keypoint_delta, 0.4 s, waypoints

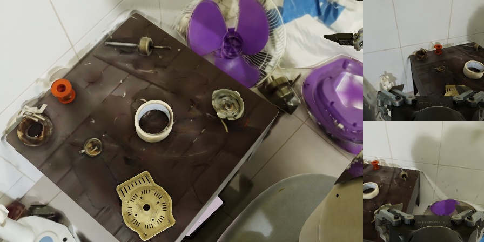R 301 700 497, -71 58 40, 49 -1 87, 103. L -134 750 41, -44 54 72, 86 2 51, 103. Camera 951, 0 93 37, 100 0 0

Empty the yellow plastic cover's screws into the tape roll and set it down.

L596638539502487506500492508
